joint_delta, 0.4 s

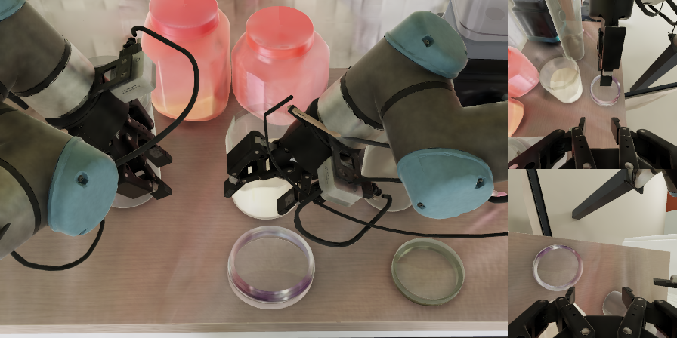R joints 100 -78 103 -122 -56 9, 507 1 153, -1 57 -82, -6 82 57, 76. L joints 60 -84 104 -126 -112 -127, 516 116 192, 3 -45 -89, -100 -7 0, 45. Camera 12 0 861, 61 0 -79, -1 -100 -1

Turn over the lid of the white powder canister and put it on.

R489490522500481317500 L470506523482536461507
